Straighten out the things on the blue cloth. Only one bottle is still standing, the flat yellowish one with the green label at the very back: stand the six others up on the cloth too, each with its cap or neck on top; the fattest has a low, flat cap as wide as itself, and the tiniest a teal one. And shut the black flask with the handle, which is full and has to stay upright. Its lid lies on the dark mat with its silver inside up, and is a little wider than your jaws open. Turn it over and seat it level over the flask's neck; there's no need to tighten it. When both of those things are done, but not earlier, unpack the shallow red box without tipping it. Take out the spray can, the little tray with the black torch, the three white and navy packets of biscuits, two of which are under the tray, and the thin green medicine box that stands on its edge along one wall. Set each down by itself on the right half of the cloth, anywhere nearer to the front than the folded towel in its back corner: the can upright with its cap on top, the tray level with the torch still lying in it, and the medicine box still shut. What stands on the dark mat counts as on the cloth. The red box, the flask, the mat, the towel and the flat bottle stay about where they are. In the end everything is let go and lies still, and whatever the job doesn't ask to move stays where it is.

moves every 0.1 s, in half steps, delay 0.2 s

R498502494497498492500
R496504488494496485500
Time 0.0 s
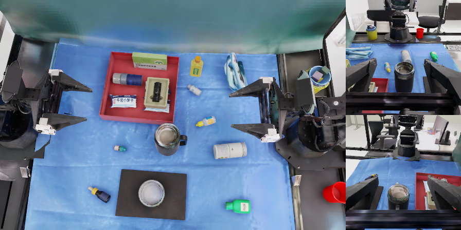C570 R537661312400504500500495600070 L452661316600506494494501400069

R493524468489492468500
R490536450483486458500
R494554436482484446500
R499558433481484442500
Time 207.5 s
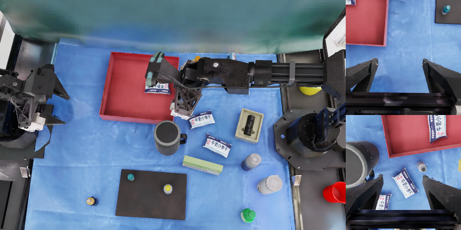C570 R505694336477597511522495597056 L432680319553585499496502400064

R439564609492484499500
R455580579494488499500
R464586558497492502500
R473576528499496506500
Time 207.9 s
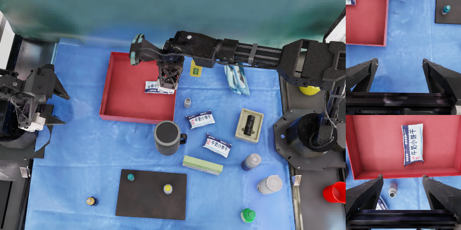C570 R496706357482598504512498599056 L432680319553585499496502400064

R477558513500498507500
R484536502500498507500
R493524500
R496506501
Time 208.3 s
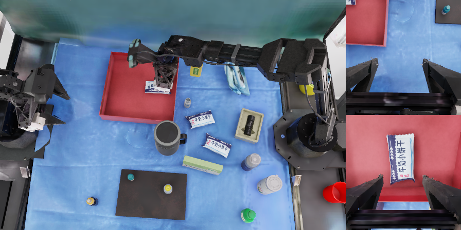C570 R493721363481598503509499600056 L432680319553585499496502400064

R496498498
R496490498
R496490498
R496490498
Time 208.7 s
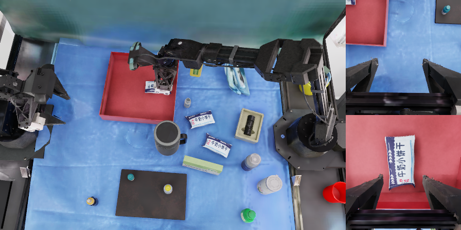C570 R492724363481598502509499600056 L432680319553585499496502400064

R496490498
R496490498
R499490498
R498492501
R497492500
R498490501
R497490500
R497490500
R499494498
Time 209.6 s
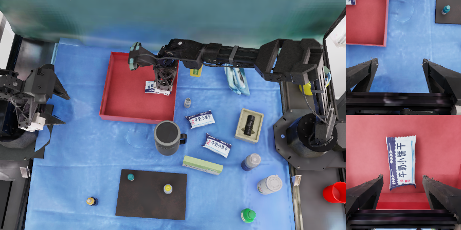C570 R492724362480598502509500600056 L432680319553585499496502400064

R498496501
hold
hold
hold
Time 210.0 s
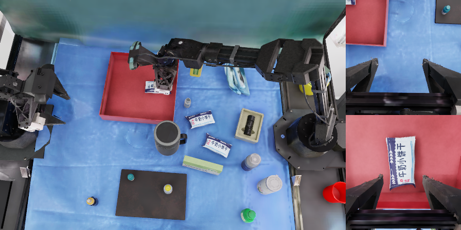C570 R492723363480598502509500600056 L432680319553585499496502400064

R496512501
R490526500
R489542498499498498500
R488554497
R489556498
R489550498
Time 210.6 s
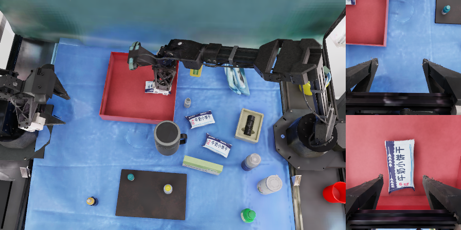C570 R491725363479598503509499600056 L432680319553585499496502400064

R490538497
R490532497
R492524496
R492518496
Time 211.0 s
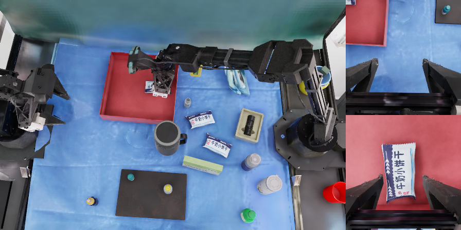C570 R490731363479598502509499600056 L432680319553585499496502400064

R494516495
R495516494
R495518494
R495516494
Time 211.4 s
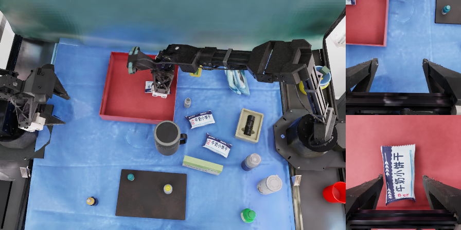C570 R490731363479598502509499600056 L432680319553585499496502400064

R495514494
R496506495
hold
hold
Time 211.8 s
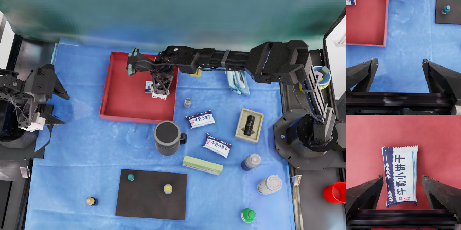C570 R490733363480598502509500600056 L432680319553585499496502400064

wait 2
R502502499500500500494
R500500500500500500494
R500500500500500500487
R502502499500500500487
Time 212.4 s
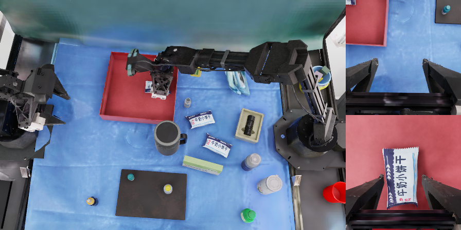C570 R489733363480598502508500600052 L432680319553585499496502400064

R503502500500500500487
R501500502500500500487
R502500499500500500487
R502500499500500500487
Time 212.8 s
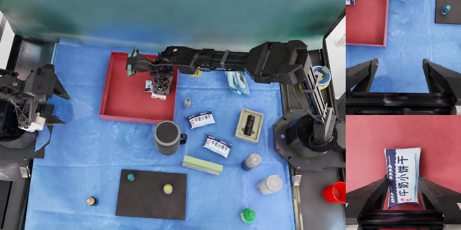C570 R489733363479598502508500600038 L432680319553585499496502400064

R501500502500500500494
R502500499500500500494
R502480499500500500494
R503462498500500500504
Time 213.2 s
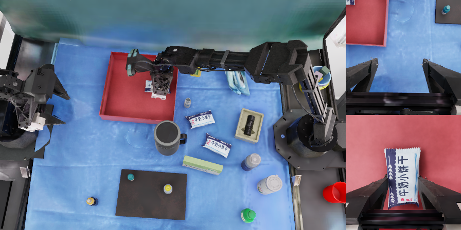C570 R489733363479598502508500600038 L432680319553585499496502400064

R497414490501502504500
R487370482502504509500
R487346457502508513500
R493342435504510515500
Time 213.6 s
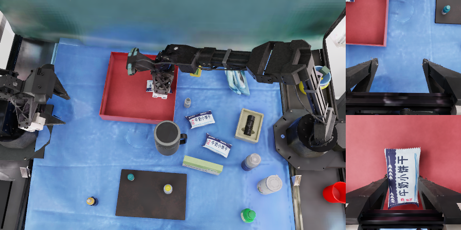C570 R490728361481598501509501600038 L432680319553585499496502400064

R511360406502512513500
R531384389502514509500
R547412377500516507500
R558430371499516506500
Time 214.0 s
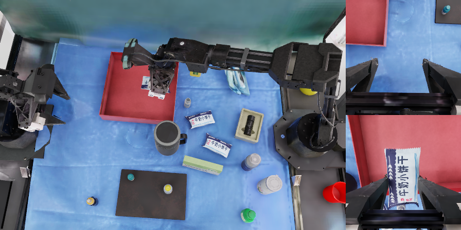C570 R490704349474597504516501599038 L432680319553585499496502400064

R564450369498516507500
R566460369496516508500
R565476368495514506500
R562488367496512505500
